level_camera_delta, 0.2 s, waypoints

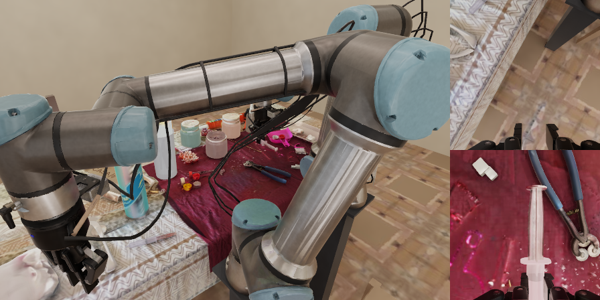R 162 592 1106, 0 100 0, -83 0 -56, 19. L -246 432 295, 0 100 0, 91 0 -41, 30. Camera 688, 0 50 86, 100 0 0

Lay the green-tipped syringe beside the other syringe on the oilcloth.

R481456430500471500481 L500500500500501500501
